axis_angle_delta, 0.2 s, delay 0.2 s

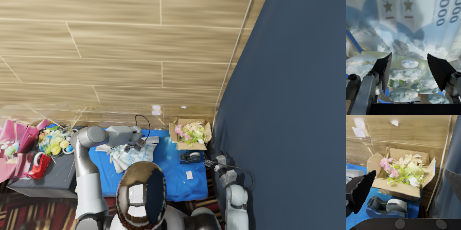R 422 -328 303, 94 26 -24, 27 -96 1, 92. L 551 236 51, 14 32 -94, -92 39 0, 51. Camera -80 -64 1286, 62 -3 -79, 0 -100 3

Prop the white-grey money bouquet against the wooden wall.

left position: 0.0 0.0 -0.1; rotation: -0.20 0.09 0.98 0.1; gripper: 2.8
